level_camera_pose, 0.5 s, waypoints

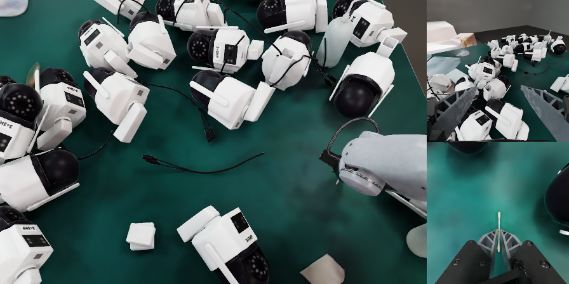R 322 796 306, 18 94 28, 84 0 -54, 3. L -454 504 120, 23 55 80, 96 3 -29, 83. Camera 816, 0 90 44, 100 0 0
R581699327518594528584500446003 L387626280523555580596503471083

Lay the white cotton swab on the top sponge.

R580692327518594529584500446000
